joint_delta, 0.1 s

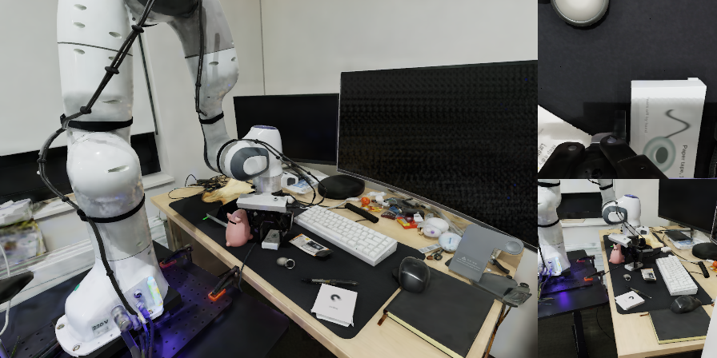R joints -20 10 1 -158 -4 169 -35, 365 -119 22, 0 0 -100, -32 95 0, 64. Camera -214 -557 488, 75 56 -35, 59 -81 -4

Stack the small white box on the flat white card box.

R503520498513498508508499
